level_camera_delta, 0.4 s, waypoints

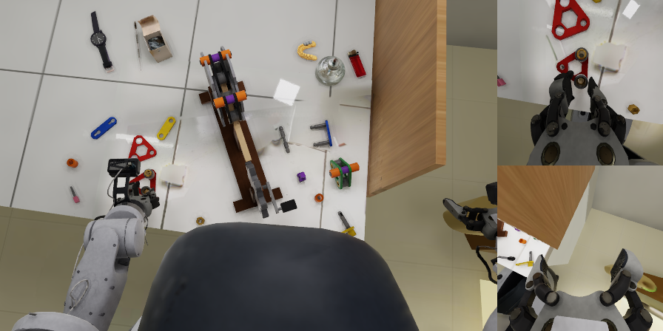R 478 823 123, -21 58 78, 96 -1 27, 121. L -265 985 143, -2 87 50, 100 -1 4, 25. Camera 1030, 0 98 21, 100 0 0

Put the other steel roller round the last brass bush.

L500508500500500500475
